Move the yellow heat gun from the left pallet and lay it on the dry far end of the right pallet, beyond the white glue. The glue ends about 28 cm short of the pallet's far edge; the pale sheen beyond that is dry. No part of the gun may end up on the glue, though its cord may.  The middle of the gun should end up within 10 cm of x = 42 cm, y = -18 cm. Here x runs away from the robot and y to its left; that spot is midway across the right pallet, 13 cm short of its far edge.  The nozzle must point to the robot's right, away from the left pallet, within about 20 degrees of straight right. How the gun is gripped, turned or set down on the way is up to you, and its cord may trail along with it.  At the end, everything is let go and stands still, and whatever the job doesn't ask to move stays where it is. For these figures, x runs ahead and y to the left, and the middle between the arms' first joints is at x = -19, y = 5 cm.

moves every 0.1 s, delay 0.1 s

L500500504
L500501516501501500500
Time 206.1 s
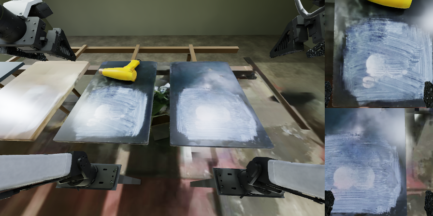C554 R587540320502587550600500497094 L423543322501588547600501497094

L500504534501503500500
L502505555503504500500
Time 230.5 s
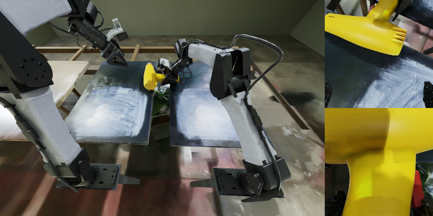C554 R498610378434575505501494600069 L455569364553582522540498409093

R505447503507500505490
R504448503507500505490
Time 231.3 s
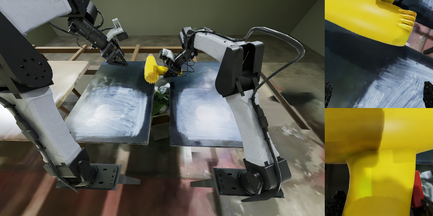C554 R501596379433573510503489599069 L455569364553582522540498409093

R495508501
R497509502
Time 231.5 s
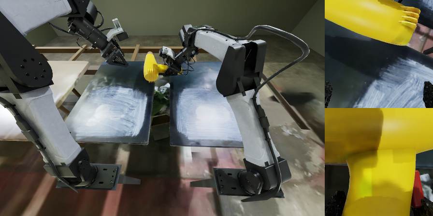C554 R500595379432572510502489599069 L455569364553582522540498409093

R498509502
R498509501
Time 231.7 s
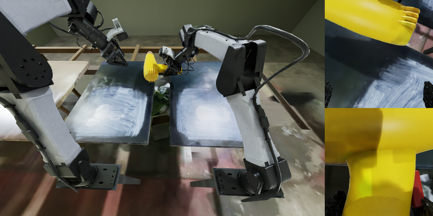C554 R500594379431572510502488599069 L455569364553582522540498409093

R499510500
R499510499
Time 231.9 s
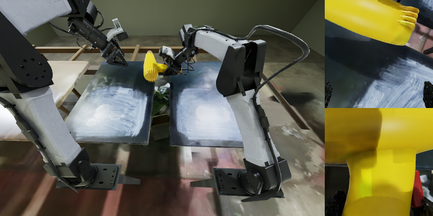C554 R500594380431572511502487599069 L455569364553582522540498409093

R500509499
R500507499
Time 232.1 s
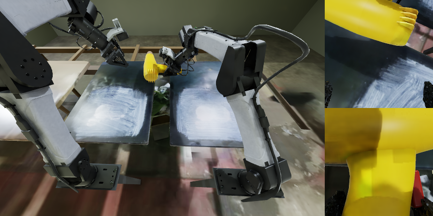C554 R500595380431572511502487599069 L455569364553582522540498409093

R500506499
R500506499
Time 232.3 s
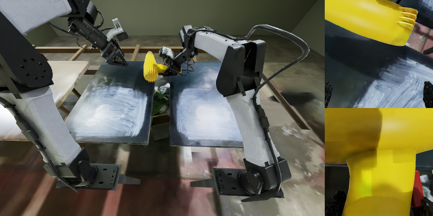C554 R500595380431571511502488599069 L455569364553582522540498409093

R500505499
R500504499
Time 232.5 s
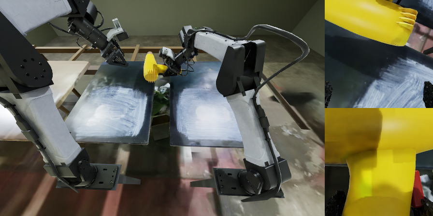C554 R500595380431572510503488599069 L455569364553582522540498409093

R510503504499507499490
R519503509499514500490
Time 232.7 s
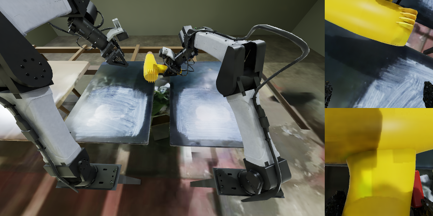C554 R500596380431571510503488599069 L455569364553582522540498409093

R528498514500521499490
R534479522505526499490
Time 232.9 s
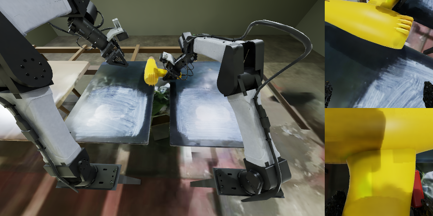C554 R501604378432573508507496600069 L455569364553582522540498409093

R537459533510530499490
R538450538514532500490
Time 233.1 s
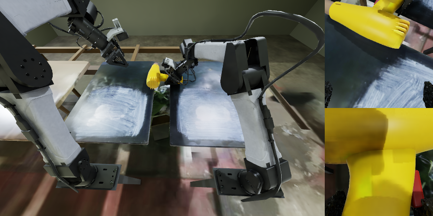C554 R505608377435575511518501598069 L455569364553582522540498409093

R536451539514532500490
R535459536513533499490
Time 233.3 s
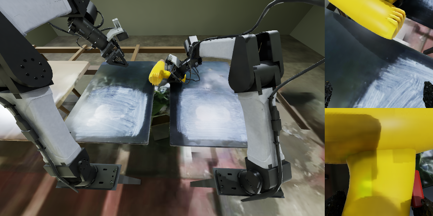C554 R509605380437574522531499595069 L455569364553582522540498409093

R535468535511533497490
R538473533509534496490
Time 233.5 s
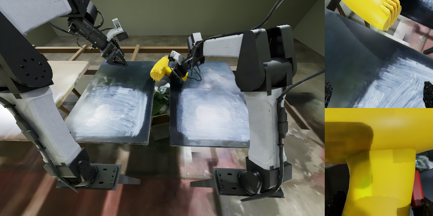C554 R512602382439573530543498590069 L455569364553582522540498409093

R540472534510535496490
R542467536512536496490
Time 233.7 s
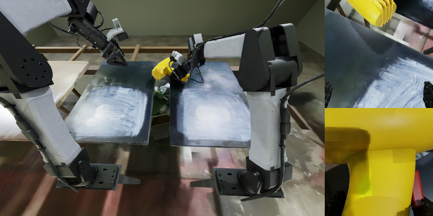C554 R515605383445575535554500584069 L455569364553582522540498409093

R544461538514537495490
R545456541515537495490
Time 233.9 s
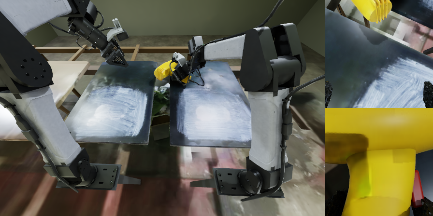C554 R518607384451577540564501577069 L455569364553582522540498409093

R546455541516538495490
R548456539515539494490
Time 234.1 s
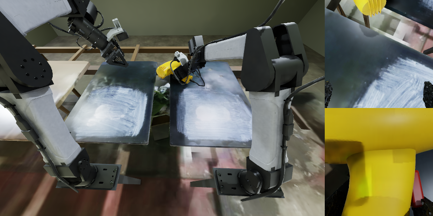C554 R521606387457578546574500568069 L455569364553582522540498409093

R550459537515539493490
R552459536515539493490
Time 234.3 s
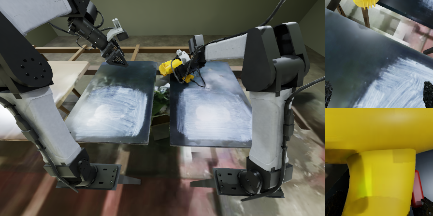C554 R525606389465579551582500557069 L455569364553582522540498409093

R552459537516539492490
R554460538516540492490
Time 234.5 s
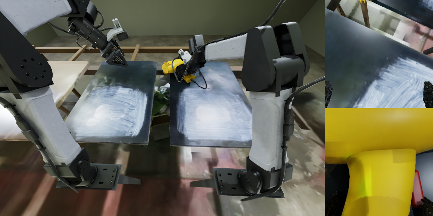C554 R528607390472580554589500546069 L455569364553582522540498409093

R556462539516541491490
R558465540515542491490
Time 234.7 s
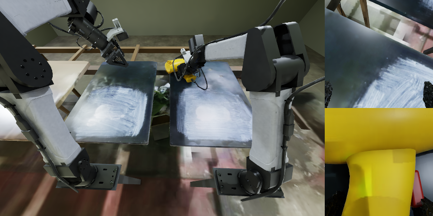C554 R531606392480580557594499535069 L455569364553582522540498409093

R557475539514542490490
R556488535512539489490
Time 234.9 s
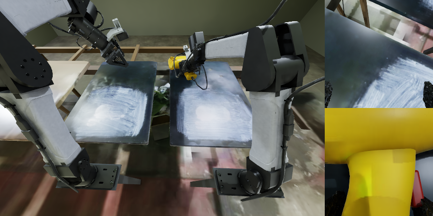C554 R534603395487578561598499522069 L455569364553582522540498409093

R554499527509535488490
R547503520508528487490
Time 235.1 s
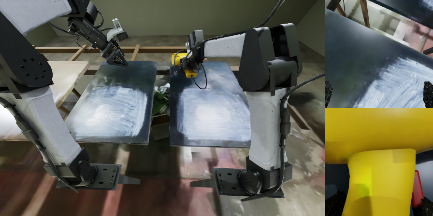C554 R537604398495577563600499509069 L455569364553582522540498409093

R541499517508522487490
R538494517509518487490
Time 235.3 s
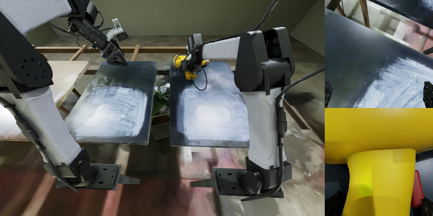C554 R539607399499578563600499503069 L455569364553582522540498409093

R537497517509517488490
R536500517509517488490
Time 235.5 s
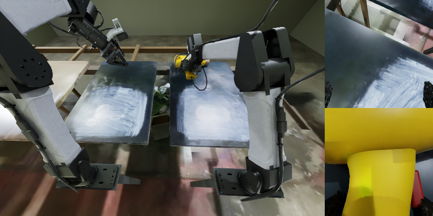C554 R540607399500578563600499502069 L455569364553582522540498409093

R536503516508516487490
R536505515508516487490
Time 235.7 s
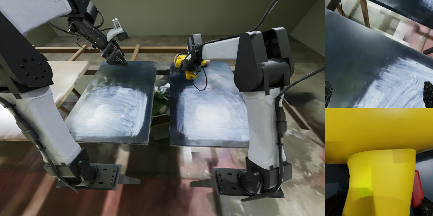C554 R540607400500577564600499501069 L455569364553582522540498409093

R536506514507515487490
R536506513507515487490
